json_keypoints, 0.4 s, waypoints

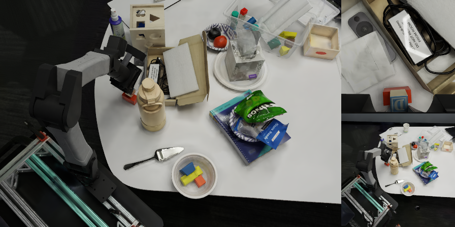R 311 126 73, 38 -3 -92, 7 -100 6, 26. Camera 20 -348 978, 32 29 -90, 65 -76 -1
{"arm": {"points": [265.1, 130.3, 184.0, 309.4, 149.5, 71.7, 312.8, 103.4, 74.7]}}

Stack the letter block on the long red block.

{"arm": {"points": [260.8, 130.2, 174.0, 303.1, 135.4, 61.4, 304.6, 115.5, 62.8]}}
